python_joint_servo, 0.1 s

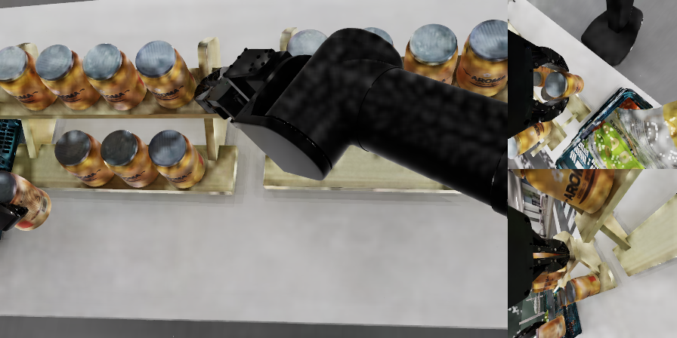R joints -67 -29 90 -79 113 -25 1, 554 23 153, 44 58 -69, -80 60 0, 0. L joints -102 62 -119 -109 -98 -57 2, 390 293 178, 11 -13 -99, 75 66 0, 64. Camera 158 -192 853, 35 19 -92, 4 -98 -19
right.servo_j([-1.164, -0.507, 1.572, -1.385, 1.974, -0.433, 0.020])
right.gripper.move(0.000)
left.servo_j([-1.784, 1.090, -2.081, -1.911, -1.709, -0.992, 0.028])
left.gripper.move(0.064)

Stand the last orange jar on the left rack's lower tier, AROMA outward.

right.servo_j([-1.163, -0.502, 1.582, -1.378, 1.972, -0.451, 0.015])
left.servo_j([-1.733, 1.101, -2.007, -1.843, -1.535, -1.008, -0.129])
left.gripper.move(0.052)
